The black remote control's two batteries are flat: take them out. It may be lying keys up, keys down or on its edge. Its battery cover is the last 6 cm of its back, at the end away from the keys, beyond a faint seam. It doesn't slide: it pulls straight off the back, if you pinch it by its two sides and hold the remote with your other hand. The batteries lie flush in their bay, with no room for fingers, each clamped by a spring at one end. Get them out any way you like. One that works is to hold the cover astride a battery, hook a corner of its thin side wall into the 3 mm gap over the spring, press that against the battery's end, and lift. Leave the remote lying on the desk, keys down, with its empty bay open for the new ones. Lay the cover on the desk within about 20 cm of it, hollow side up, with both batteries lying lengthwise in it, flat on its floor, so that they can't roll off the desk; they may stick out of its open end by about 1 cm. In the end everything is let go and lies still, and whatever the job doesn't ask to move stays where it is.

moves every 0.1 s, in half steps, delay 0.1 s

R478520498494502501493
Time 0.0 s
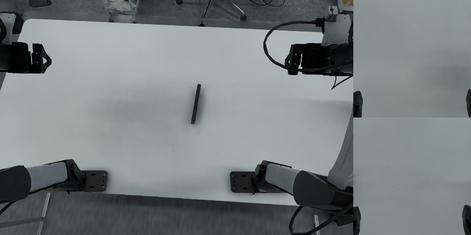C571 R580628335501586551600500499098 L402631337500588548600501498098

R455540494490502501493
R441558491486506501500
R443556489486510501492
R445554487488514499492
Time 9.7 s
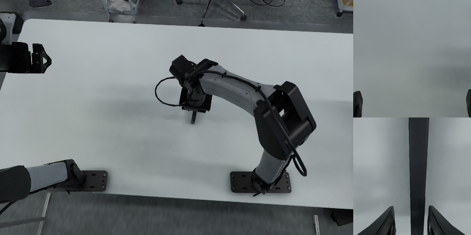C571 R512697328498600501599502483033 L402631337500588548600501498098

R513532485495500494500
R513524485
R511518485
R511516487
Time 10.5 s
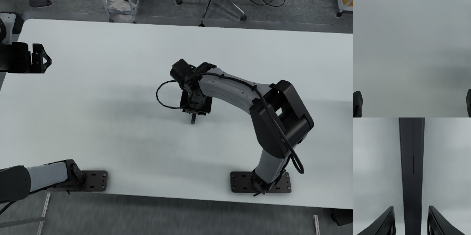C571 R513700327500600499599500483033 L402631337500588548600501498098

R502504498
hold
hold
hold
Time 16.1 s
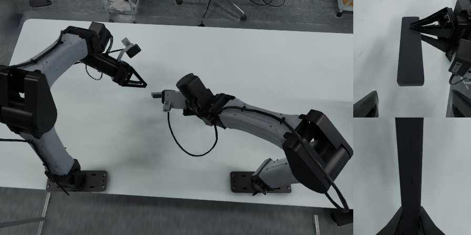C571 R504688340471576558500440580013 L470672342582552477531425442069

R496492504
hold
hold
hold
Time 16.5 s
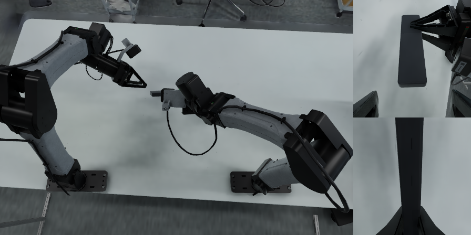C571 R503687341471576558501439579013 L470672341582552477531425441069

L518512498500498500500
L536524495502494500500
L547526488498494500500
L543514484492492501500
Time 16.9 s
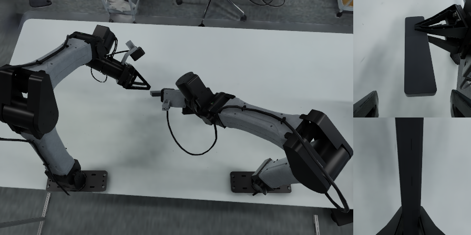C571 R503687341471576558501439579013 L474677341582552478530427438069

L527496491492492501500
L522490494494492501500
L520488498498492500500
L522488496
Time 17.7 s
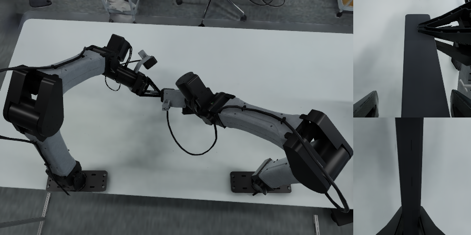C571 R503687341471576558501439579013 L482683338583552477532424443066

L508484501504496500495
L506484501504496502493
L506482503504496502493
L507482505506496499490
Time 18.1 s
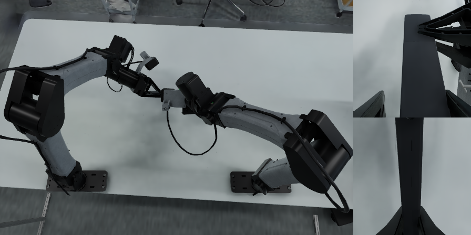C571 R503687341471576558501439579013 L484684338583551477531424443054

L505482506506496501493
L501482506504496502460
L497484508504496504460
R496498500 L493490513507494505463
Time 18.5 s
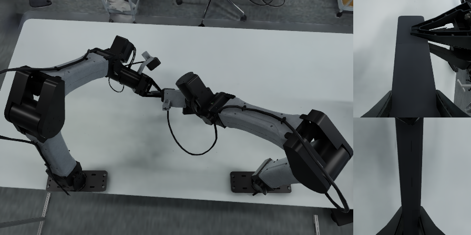C571 R504687341472576558501439580013 L485683337584549476529423443038

L493490513507494505463
L493490511507494505463
L495490511506496503490
L497494506
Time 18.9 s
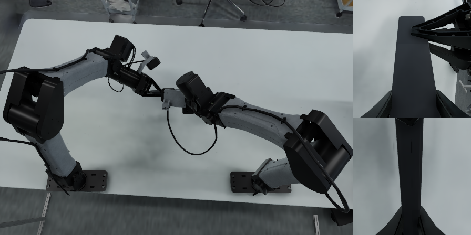C571 R503686341471575559502439579013 L485682337583551478531424443038

R500504496 L498498504
R502506496 L500498504
R502506498
R502506498 L500498504
R502506496
R502506496
R502506496
R502506496
R502506498
R502506498
R502506498
R502506496
R502506496
R502506498
R502504498
R502506498
R502504496
R502504498
R502504498
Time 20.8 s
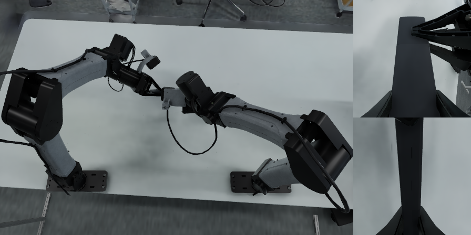C571 R503686341471575559502439579013 L485682338583552479532425442038

R502504498
R502504498
R502504498
R502504498
R502504498500500500531
R502504498500500500531
R502504498500500498521
R504504500 L503490494495502492490
R506504501 L505486491495502490490
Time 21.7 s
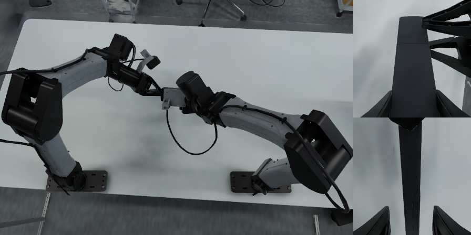C571 R503686341470576558502440580042 L484683339581556481536428440038

R506502503 L505486491495502492490
R510492495 L505488491495502492490
R513480485 L503490494495502494490
R518460474 L504494496
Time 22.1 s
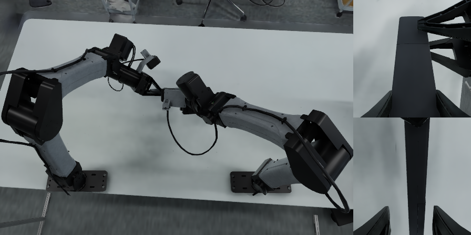C571 R504687340471577557501441580042 L485682338582554480534427441038

R517442468506500501500 L502496498
R517446470501498510500
R520458476493496515500
R519482486484494520500 L496510500514504499490
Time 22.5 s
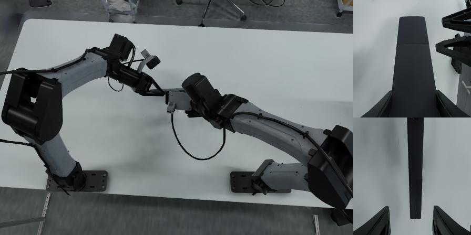C571 R507679335469576557501441580042 L485682338583552479532425442038

R515496493478492524500 L492522499530510495490
R512504495474488526506 L488532495542514494490
R507506491474484526506 L480544484544516496490
R505504489474480528507 L480548484546518498490
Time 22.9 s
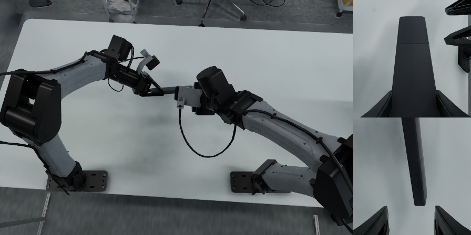C571 R512679335461578549508450586046 L485683339584551483527433431038

R503502488475480530500 L480548484548518500490
R503502488475478530506 L481550486550518501490
R501504488475478530500 L479550486550516501490
R501506488473478531506 L477552488550516501490
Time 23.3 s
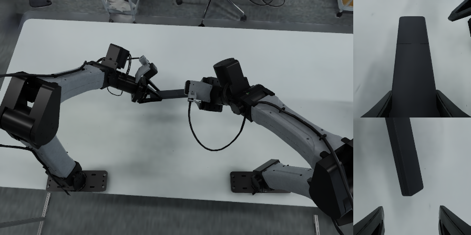C571 R515679335448577538511462592054 L483688337586550488517451415038

R499508488473478531500 L477552488548516502490
R497504492475478532505 L477552486548516502490
R498496498477478534500 L479552486548516502490
R496492502479478534500 L478554484548516502490
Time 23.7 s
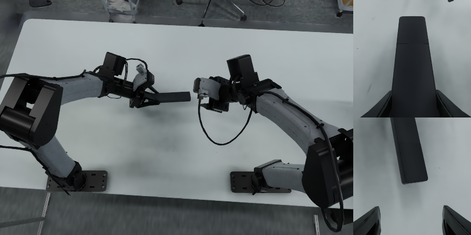C571 R519683334437575522510480597061 L481693337587549494508474404038

R493484509483480536500 L478554484548516502490
R487486511485480537500 L481554486533512505490
R485494511485482537500 L485556485515506507490
R473510511487484533500 L489556487505502508490
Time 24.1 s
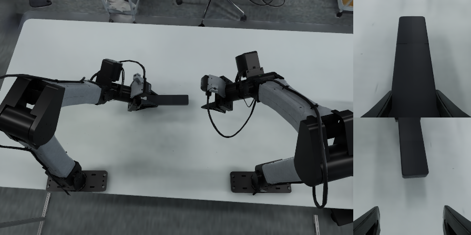C571 R520686333427567508506495600061 L480696337588547499500498400038

R463520511491486529500 L489558485497500508490
R455522512498488520500 L488558483495500509490
R456522506499492514500 L489552485495498509490
R462518499497494510500 L489550485495498509490
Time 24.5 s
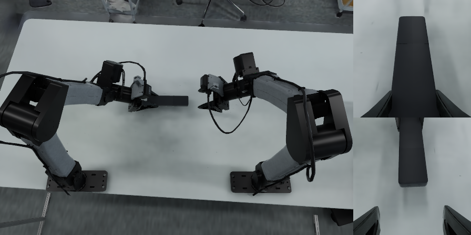C571 R517690336420559502502499600061 L480698337589546499499501400038

R469524489493496507500 L488548483493498509490
R473528486490498505500 L488548483493498509490
R475526486490498503500 L489546485493498509490
R479524488490498503500 L489546485493498509490
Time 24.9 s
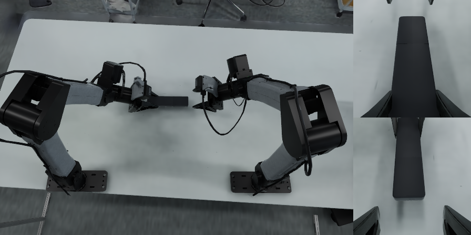C571 R513693337418557502501497600061 L480699337589546499499501400038

R481524492492498503500 L489546485495498509490
R483522492492498501500 L489544485495498509490
R487518489492498501500 L489548485495498509490
R489514491494498501500 L489554485493498509490
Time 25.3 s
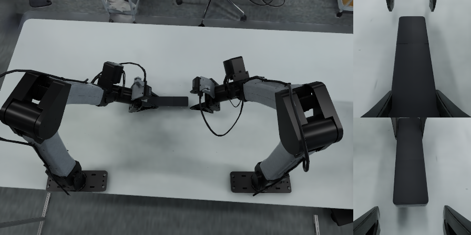C571 R511695336418557502501499600061 L480700337589546500499501400038

R491512493 L488552483493498509490
R493512493 L488548483493498509490
R493512493 L488542483495498509490
R493512493 L488540483495498509490
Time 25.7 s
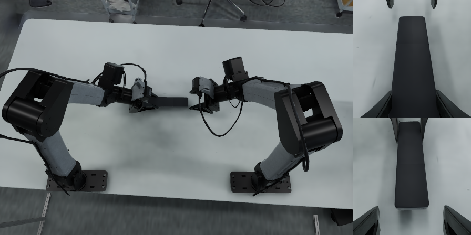C571 R510695336418557501502500600061 L480701337589546499499501400038

R495510494 L488542483493498509490
R498506496 L488540483493498509490
L489534487495498509490
L493520495
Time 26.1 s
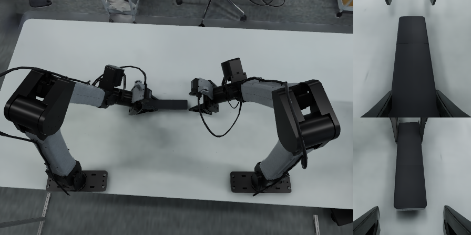C571 R510697335418557500501501600061 L479704335588548498499498400038

L496512498
L496512498
L496512498
L496512498
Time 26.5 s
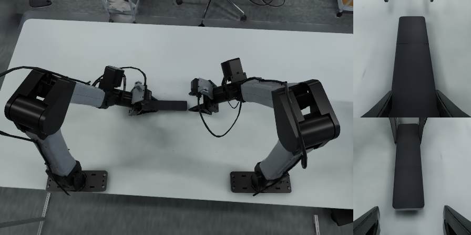C571 R510697335418557500501501600061 L479705335588548498499499400038

L496512498
L496510498
R480504498500498502495 L496510498
R466510497502498500495 L496510498
R467514493 L496510498
R473516494496504496495 L496510498
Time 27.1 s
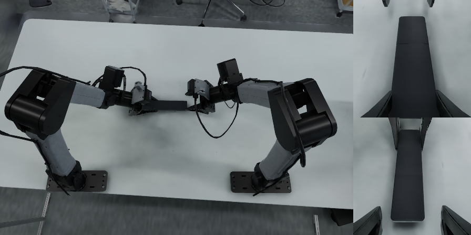C571 R505697335417555499498499600057 L479705335588548498499500400038

R480518500497506494495 L496510498
R484518501497506494500 L496510498
R488518503497506494500 L496510498
R490516505497508494500 L496510498
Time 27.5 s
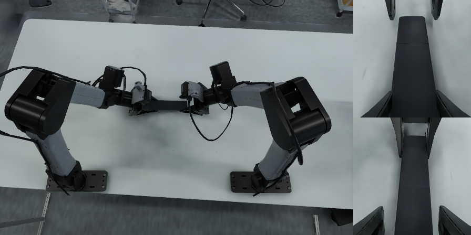C571 R501699334416555498497499600053 L479705335588548498499500400038

R494518505497506494500 L496510498
R498522504497506492500 L496510498
R503524506499506492500 L496510498
R503518508501506494500 L496510498
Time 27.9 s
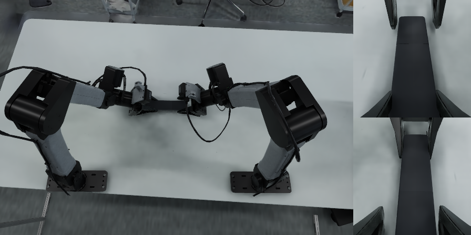C571 R499701333416555498497500600053 L479705335588548498499500400038

R505512508501506494500 L496510498
R505508508499506494500 L496510498
R505508508500504496500 L496510498
R505506508502504496500 L496510498
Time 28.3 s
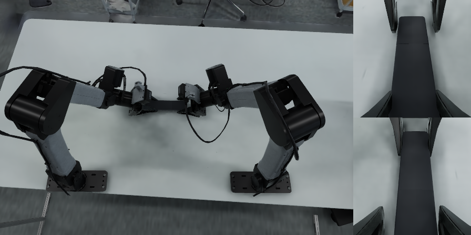C571 R499702334417555498498500600053 L479705335588548498499500400038

R505506508502504496500 L496510498
R505504508 L496510498
R503502506 L496510498
R502500504 L496510498
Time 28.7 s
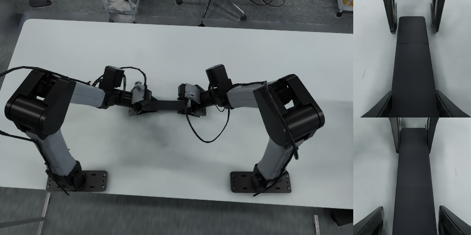C571 R499703334418557499499500600053 L479705335588548498499500400038

L496510498
L496510498
L496510498
R498494500500500504500 L496510498
R494488501501498506500 L496510498
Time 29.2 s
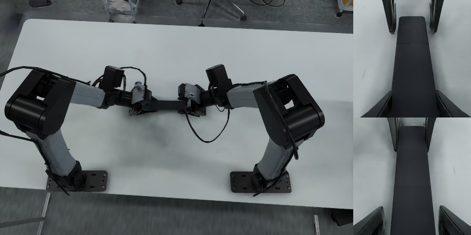C571 R499703334418557500500499600053 L479705335588548498499500400038

R496490498 L496510498
R496490498 L496510498
R496490498 L496510498
R496490498 L496510498
R496490498 L496510498
R496490498 L496510498
R496490498 L496510498
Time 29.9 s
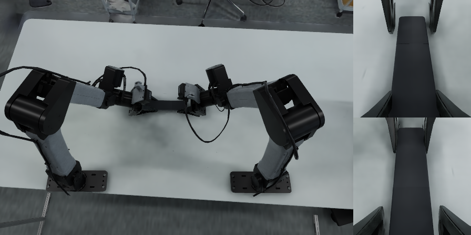C571 R499703334417556500500499600053 L479705335588548498499500400038

R496492498 L496510498
R498494500 L496510498
R498494502 L496510498
R498496502 L496510498
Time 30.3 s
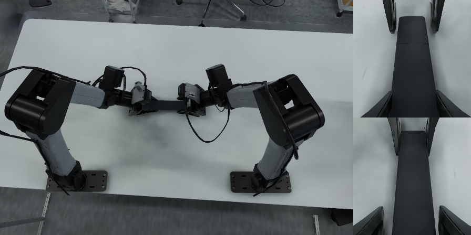C571 R499702334417555499499500600053 L479705335588548498499500400038

R498496504 L496510498
R500496504 L496510498
R500496504 L496510498
R498496504 L496510498
R498496504 L496510498
R498496504 L496510498
R498496504 L496510498
R498496504 L496510498
R498496504 L496510498
L496510498
L496510498
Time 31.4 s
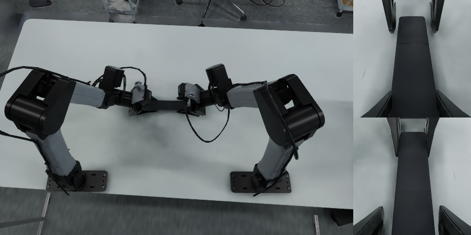C571 R499702334417555499499500600053 L479705335588548498499500400038

L496510498
L496510498
R500500500500500500468 L496510498
R500500500500500500468 L496510498
R500500498500500500484 L496510498
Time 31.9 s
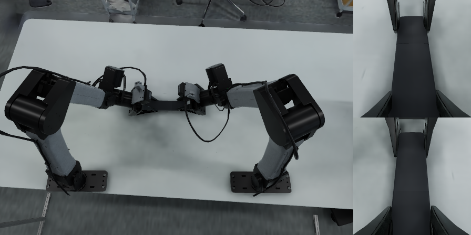C571 R499702334417555499499500600037 L479705335588548498498500400038

R500500498500500500485 L496510498
R502500498500500500485 L496510498
R502498498501500508490 L496510498
R502496498499500516490 L496510498
R502494496498498526490 L498510498
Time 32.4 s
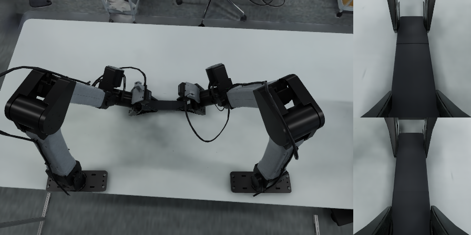C571 R498701335416554501500499600037 L479705335588548499499500400038

R501490490495496533490 L500508496
R503488488493496533490 L499508494
R505486486489496529490 L499508494
R503484488488496521490 L500508496
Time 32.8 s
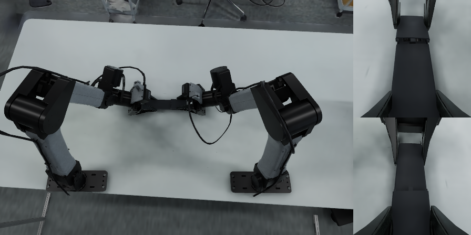C571 R498700335409542503500494600037 L478705336588548499499500400038

R503482488487496513490 L500508496
R501482490488496501490 L500508498
R499482490493498491490 L500508496
R496480502501500494490 L500508496
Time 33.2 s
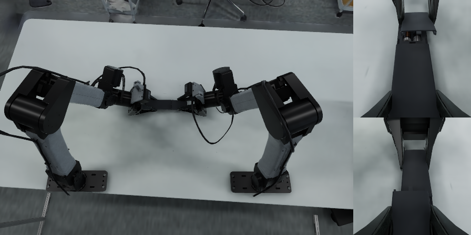C571 R499698333408539498499502600037 L478705336588548499499500400038

R497486510510500497490 L500508496
R499500508506500495490 L500508498
R500506504 L500508496
R501504506506502497490 L500508498
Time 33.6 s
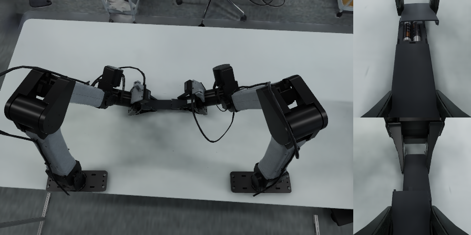C571 R499696334408540498499502600037 L478705336588548499499500400038

R499504506506502497490 L500508496
R500504502 L500508496
R500504500 L500508496
L500508496
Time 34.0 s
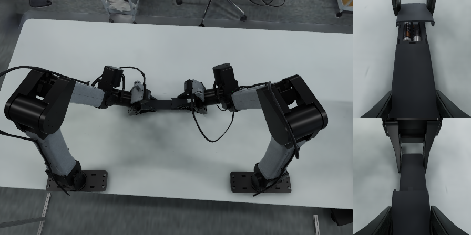C571 R499696335409541500500500600037 L478705336588548499499500400038

L500508496
L500508496
L500508496
L500508496
R504490496495512490490 L504496498498498502490
R505480493490524481490 L506486497500498500490
